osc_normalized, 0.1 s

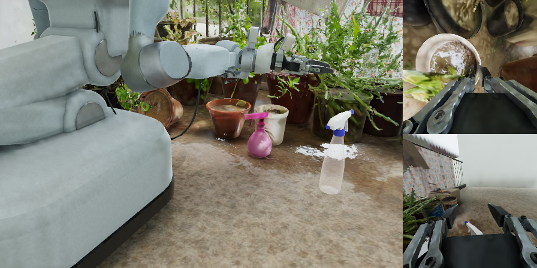R 254 -614 391, 24 -97 -7, -97 -24 0, 71. L 573 318 150, 39 20 -90, 92 -13 37, 10. Camera -751 -741 588, 82 43 -39, 47 -88 0

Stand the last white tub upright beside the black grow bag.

[0.000, 0.000, 0.000, 0.000, 0.000, 0.000, -0.42, 0.050, -0.010, -0.028, 0.005, 0.034, -0.001, 0.86]
